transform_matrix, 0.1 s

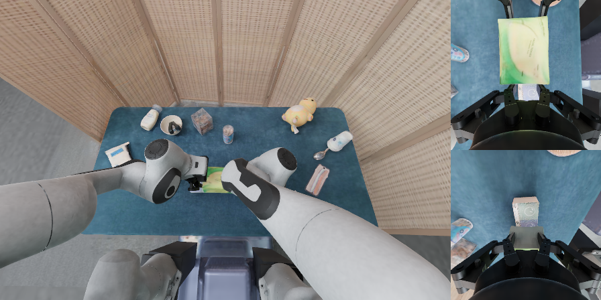R 385 -46 121, 0 38 -92, -100 -2 -1, 53. L 382 110 121, -1 -23 -97, -100 -2 1, 48. Camera 213 -18 869, 39 4 -92, 7 -100 -1
right matrix: 0.022 -1.000 -0.001 0.385 -0.923 -0.021 0.383 -0.046 -0.383 -0.007 -0.924 0.121; gripper: 0.053
left matrix: 0.019 -1.000 -0.009 0.382 -0.972 -0.016 -0.234 0.110 0.233 0.014 -0.972 0.121; gripper: 0.048

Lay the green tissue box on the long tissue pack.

right matrix: 0.066 -0.997 -0.029 0.381 -0.918 -0.072 0.389 -0.017 -0.390 0.001 -0.921 0.110
left matrix: 0.067 -0.998 0.022 0.372 -0.964 -0.070 -0.257 0.092 0.258 -0.004 -0.966 0.111
